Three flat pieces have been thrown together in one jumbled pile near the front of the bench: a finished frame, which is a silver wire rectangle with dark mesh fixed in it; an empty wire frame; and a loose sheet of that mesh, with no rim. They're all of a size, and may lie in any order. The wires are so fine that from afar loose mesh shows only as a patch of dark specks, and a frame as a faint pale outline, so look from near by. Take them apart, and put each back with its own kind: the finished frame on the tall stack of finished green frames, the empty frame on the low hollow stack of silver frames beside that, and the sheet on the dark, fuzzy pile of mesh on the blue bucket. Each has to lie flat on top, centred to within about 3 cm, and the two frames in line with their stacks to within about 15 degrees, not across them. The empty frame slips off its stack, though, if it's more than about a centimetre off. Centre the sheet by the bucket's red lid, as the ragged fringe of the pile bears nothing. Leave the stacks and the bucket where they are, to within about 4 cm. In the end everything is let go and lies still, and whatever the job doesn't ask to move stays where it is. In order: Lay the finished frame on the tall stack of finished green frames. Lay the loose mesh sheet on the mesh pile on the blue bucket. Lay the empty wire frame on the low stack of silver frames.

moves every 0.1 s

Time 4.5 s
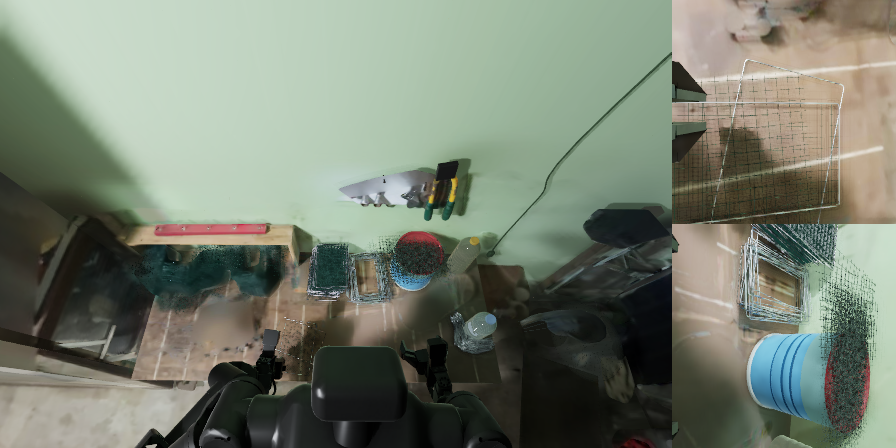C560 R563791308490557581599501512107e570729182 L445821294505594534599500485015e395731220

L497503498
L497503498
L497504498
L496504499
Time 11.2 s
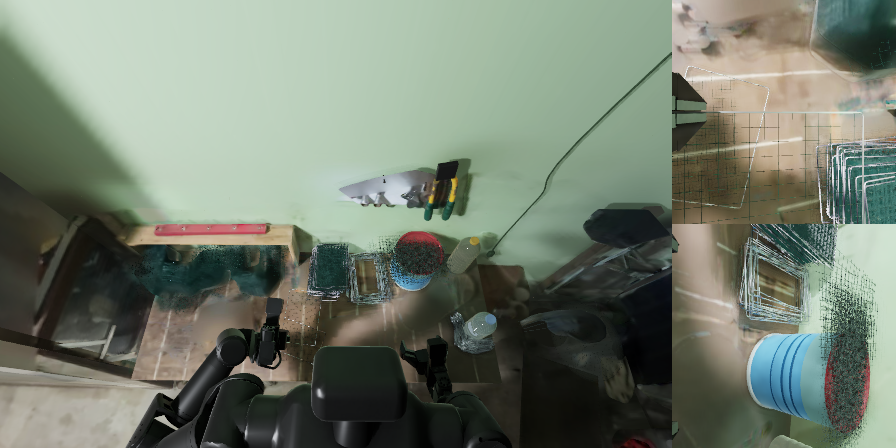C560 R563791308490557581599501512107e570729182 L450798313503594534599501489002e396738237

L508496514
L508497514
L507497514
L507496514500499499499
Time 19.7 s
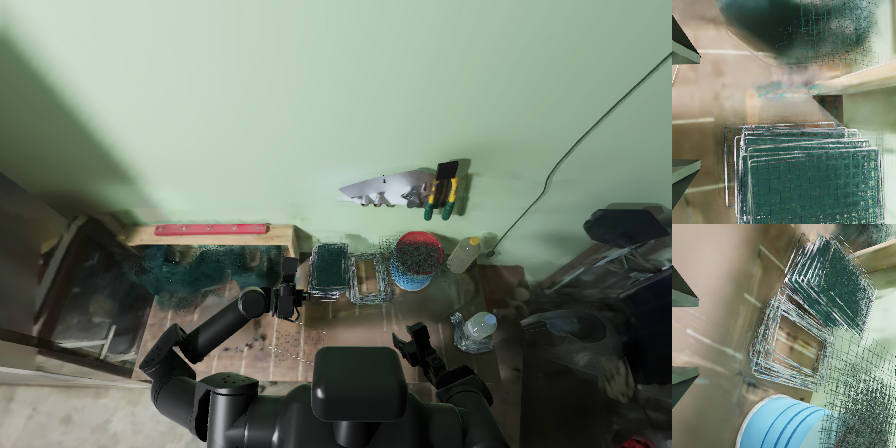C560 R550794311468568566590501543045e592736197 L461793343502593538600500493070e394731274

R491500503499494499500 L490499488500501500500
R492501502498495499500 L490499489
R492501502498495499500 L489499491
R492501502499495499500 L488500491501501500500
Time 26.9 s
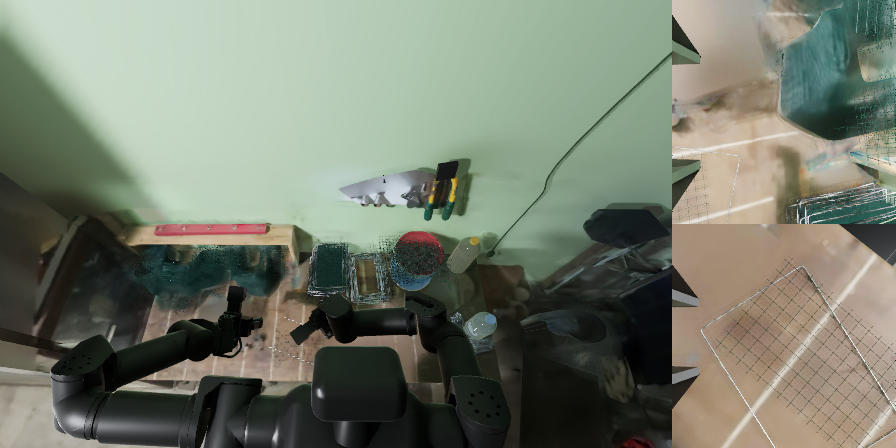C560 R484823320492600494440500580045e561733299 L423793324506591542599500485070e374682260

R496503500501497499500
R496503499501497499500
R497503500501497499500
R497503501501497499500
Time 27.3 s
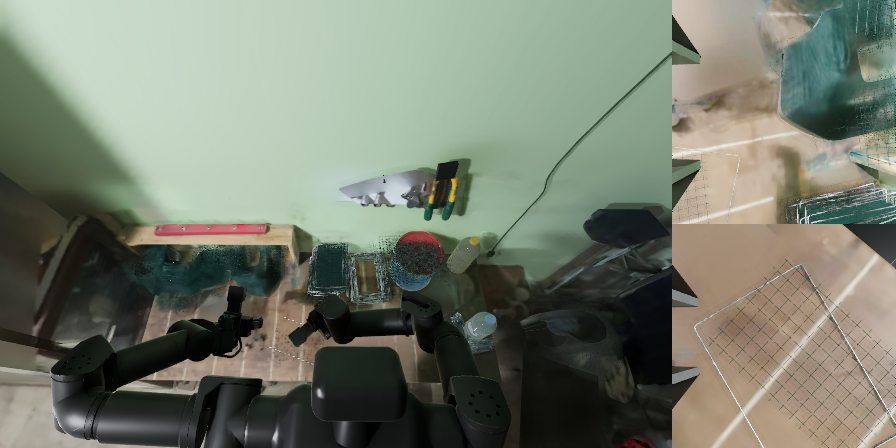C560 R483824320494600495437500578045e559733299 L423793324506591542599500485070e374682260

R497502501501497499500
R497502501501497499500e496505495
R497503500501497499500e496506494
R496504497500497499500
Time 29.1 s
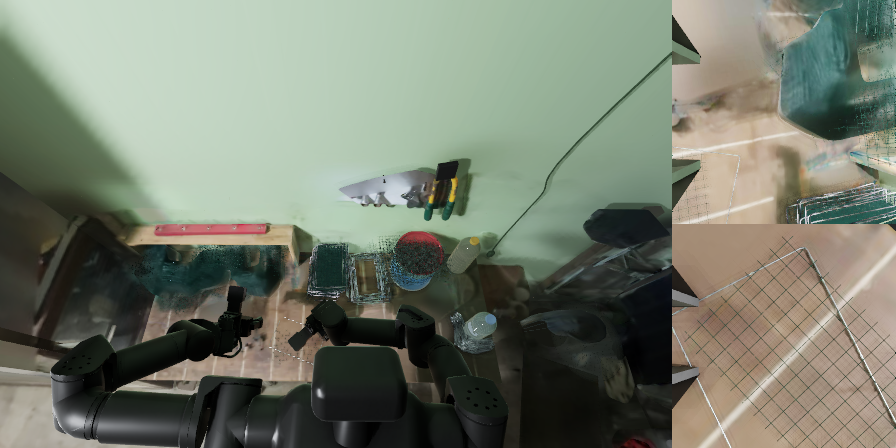C560 R481833320496600497432500574040e554741292 L423793324506591542599500485070e374682260

R499500499500500500460
R500501498500501501466e500498503
R501501498499500500468e501496504
R502501499500499499468
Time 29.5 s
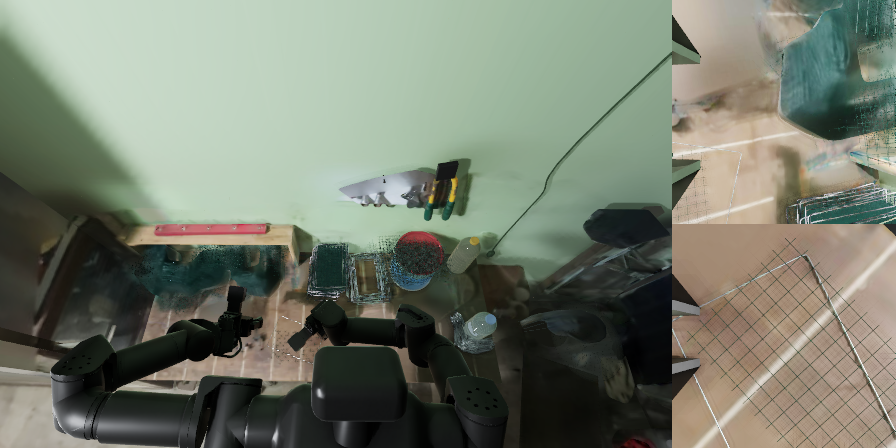C560 R481833320496600496432500574033e554740292 L423793324506591542599500485070e374682260

R502501500500500500468
R500497499
R500493499
R500480500
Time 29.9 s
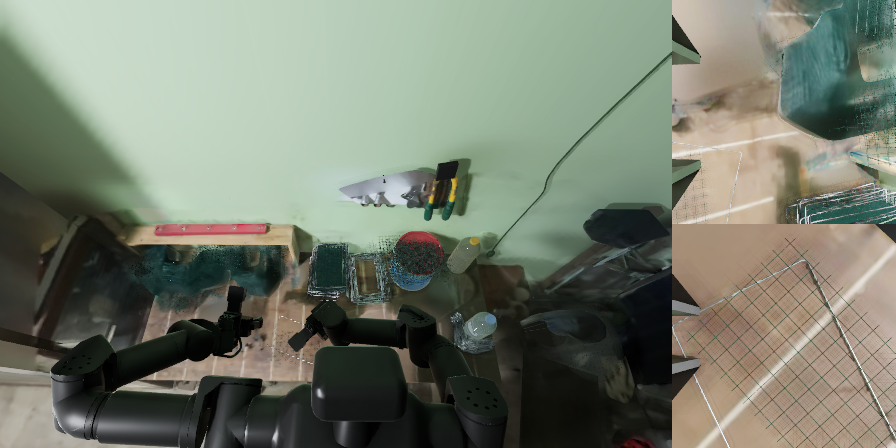C560 R481831319496600496433500574033e555740292 L423793324506591542599500485070e374682260

R500469502
R498478504
R498491503
R500498502
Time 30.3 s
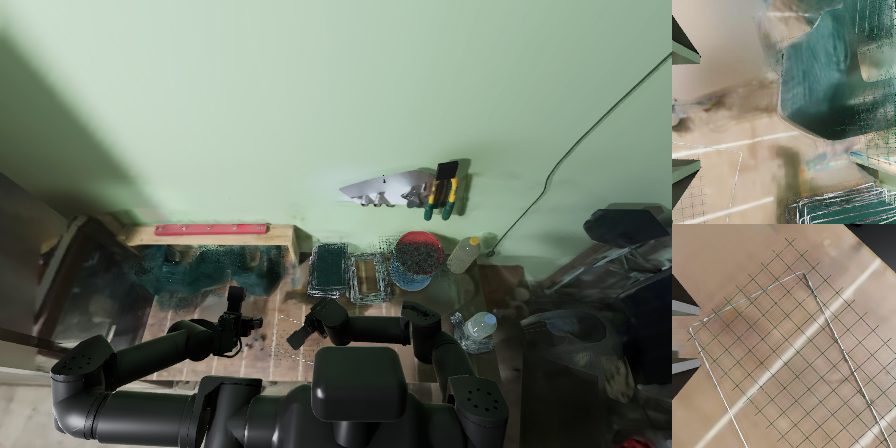C560 R481825319495600496432500574033e558739294 L423793324506591542599500485070e374682260

R500498502
R500499502
R500499502
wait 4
R506478502
R513457504500499499490
R521449511501503500490
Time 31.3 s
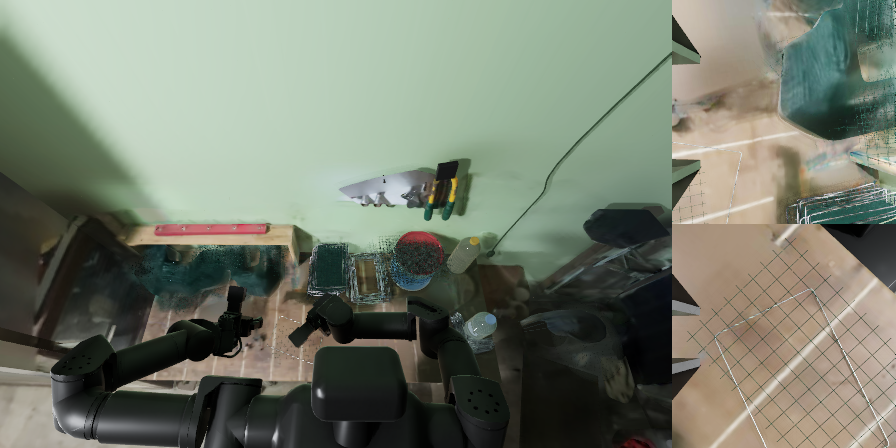C560 R485814320497600496433501574033e564736297 L423793324506591542599500485070e374682260

R528452514501507501490
R537458516501511501490
R539460517501512501490
R542465517501514500490
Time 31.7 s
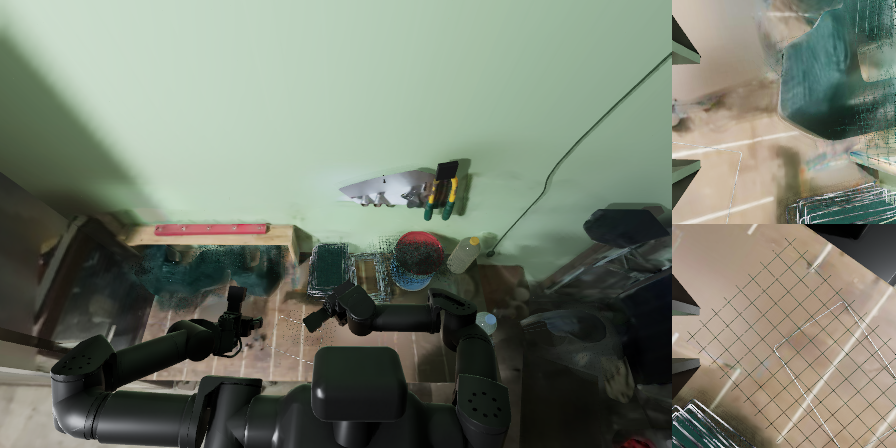C560 R501798326496600497445501584033e579730299 L423793324506591542599500485070e374682260

R543467518501516500490
R538473515501515501490
R532479513501513501490
R530482511500512500490
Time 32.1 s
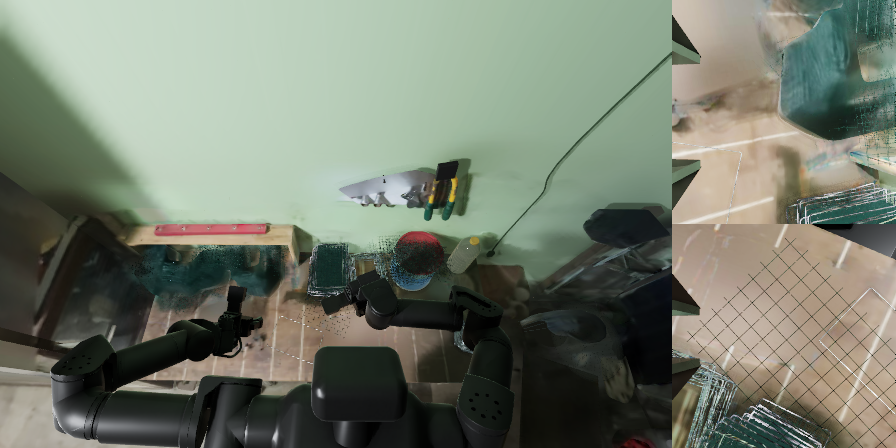C560 R516788331496600498463500593033e590726298 L423793324506591542599500485070e374682260

R519488507500507500490
R519489508500508501490
R526487508500512500490
R531485511500514500490e520485498
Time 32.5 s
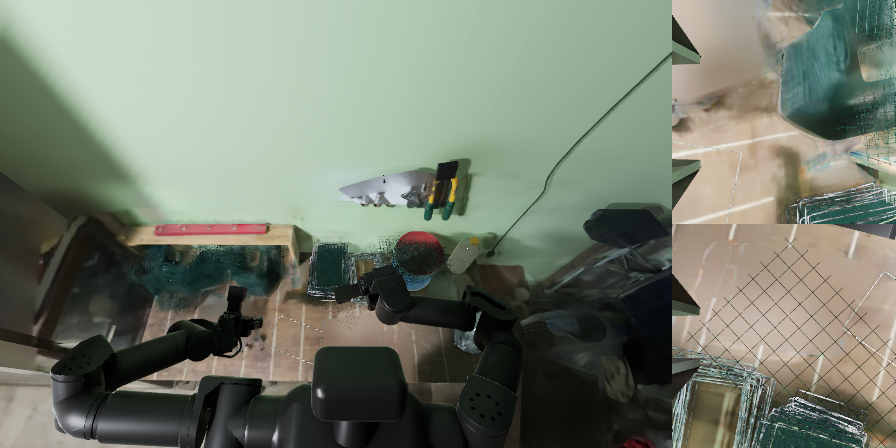C560 R526783334495600499477500597033e597723296 L423793324506591542599500485070e374682260

R530485512500513500490e519485498
R532485514501514500490
R529488511500513500490
R528489510500513500490
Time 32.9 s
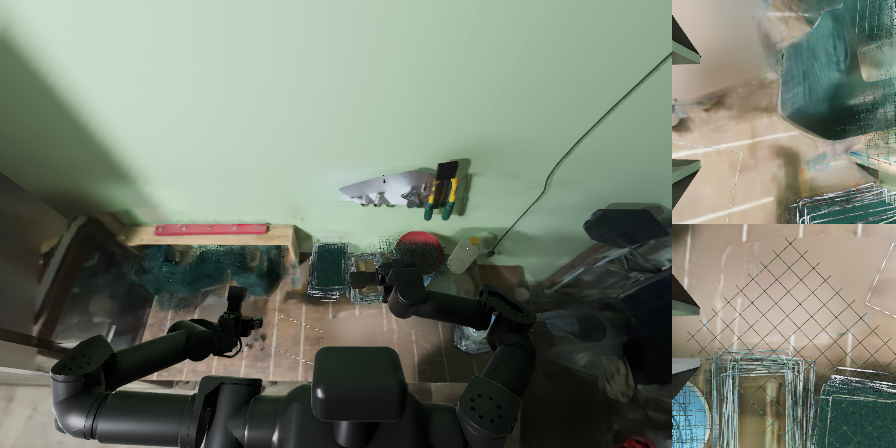C560 R539778339496600500496500600033e604718294 L423793324506591542599500485070e374682260

R530489511500514500490
R527490510500513500490
R528490510500513500490
R531490511500515501490
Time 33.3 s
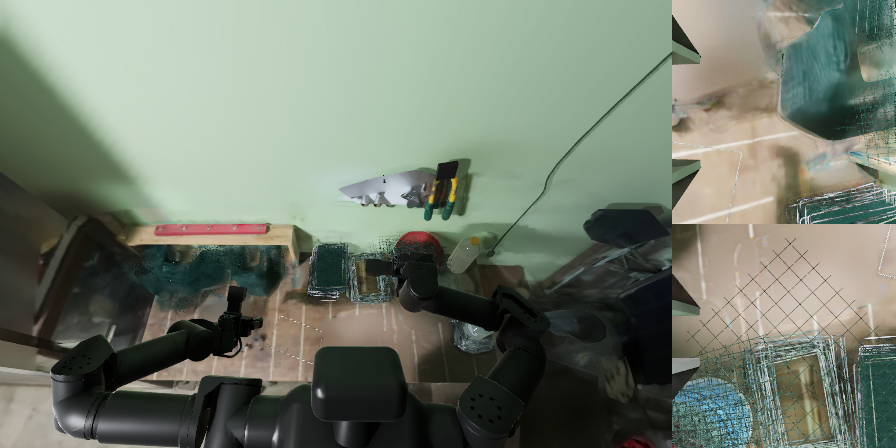C560 R550773342496600501515499599033e608715291 L423793324506591542599500485070e374682260

R528492510500514500490
R527494509500513500490e510490497
R530494511500515500490e510489496
R528492512501513500490
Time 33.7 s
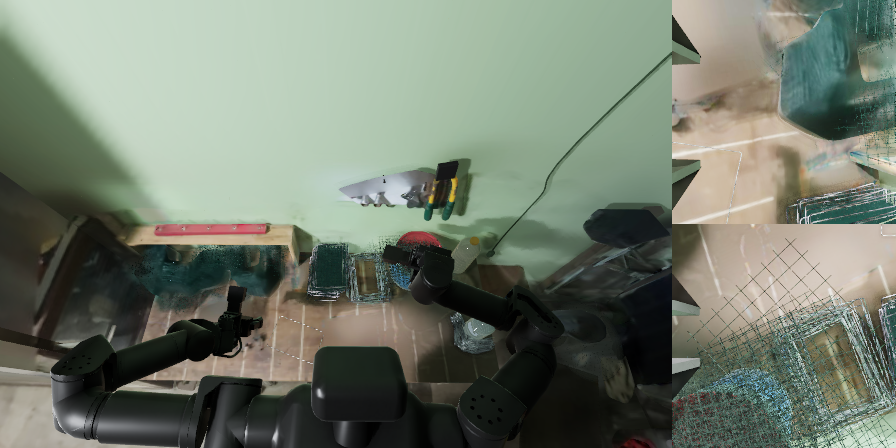C560 R562771346496600502534499594033e612712289 L423793324506591542599500485070e374682260

R527495511500513500490
R531497511499515500490
R528498509499513500490
R527501509500513500490
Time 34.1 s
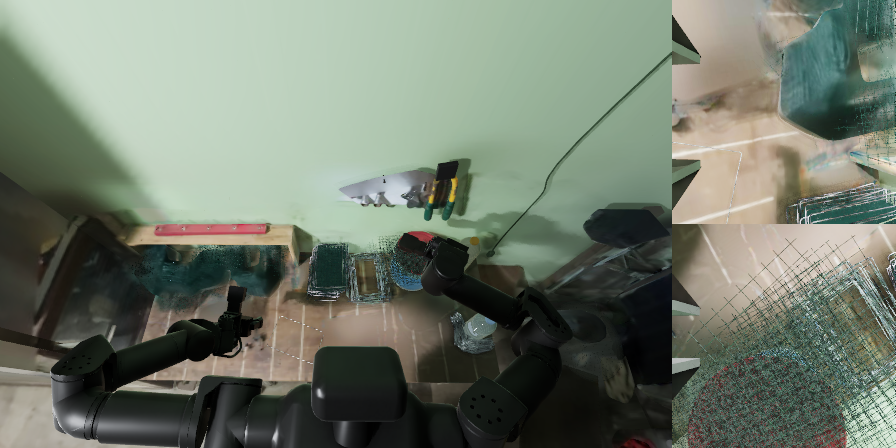C560 R573769350496600503551499586033e614711287 L423793324506591542599500485070e374682260

R530504510500515500490
R527505508499513500490
R520515505499513501490
R517521506500514501490
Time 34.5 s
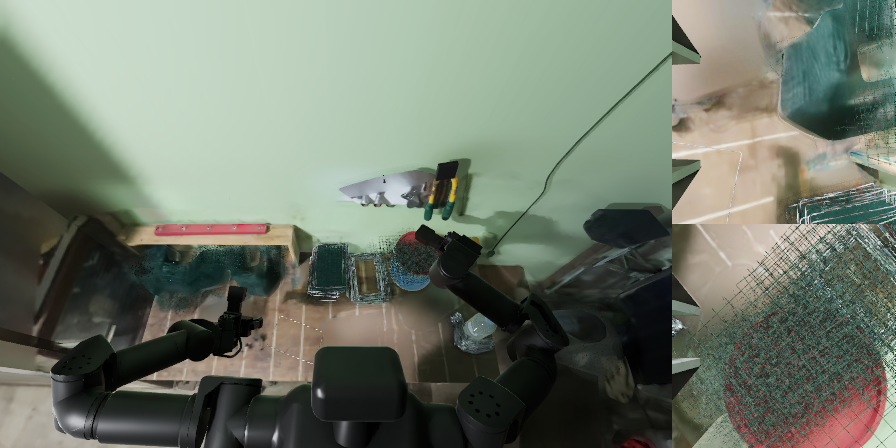C560 R584771354498600505566498575033e614716285 L423793324506591542599500485070e374682260

R510520500498510501490
R502514498498504501490
R498510500
R499511499
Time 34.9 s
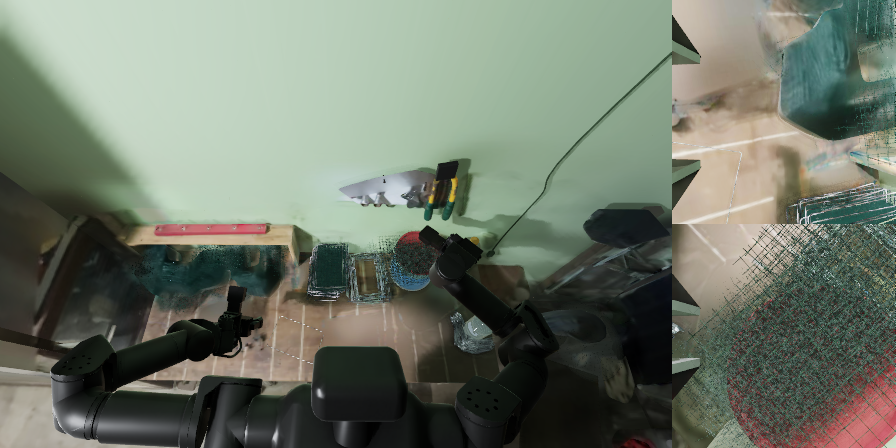C560 R586777354497600504571499571033e611722284 L423793324506591542599500485070e374682260

R498510499
R498507499e502497501
R498505499e503494502
R501500500501500499514
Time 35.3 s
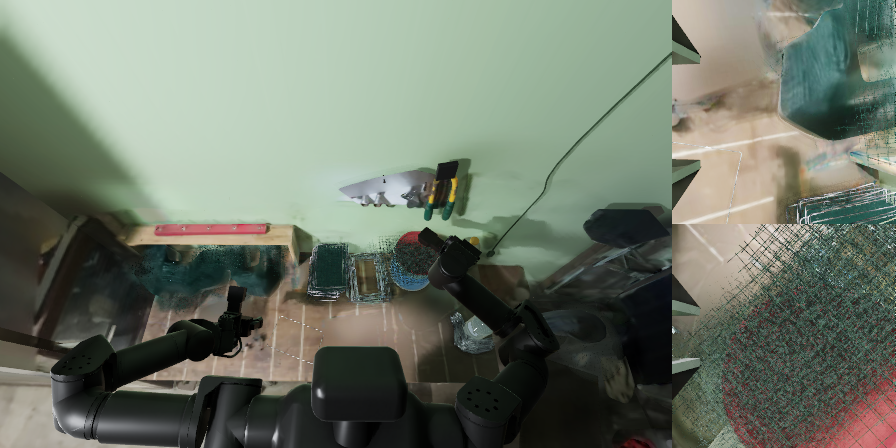C560 R586779354497600504571500571033e611722284 L423793324506591542599500485070e374682260

R500500499500500499513
R499501498500500500511
R499502499
R498502500
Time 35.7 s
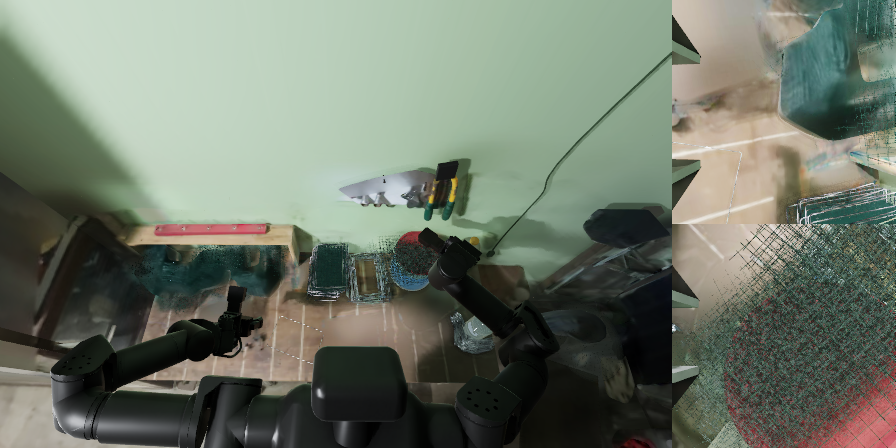C560 R586779354497600504571499571044e611722284 L423793324506591542599500485070e374682260

R498501499
hold
R500496500
R500492500
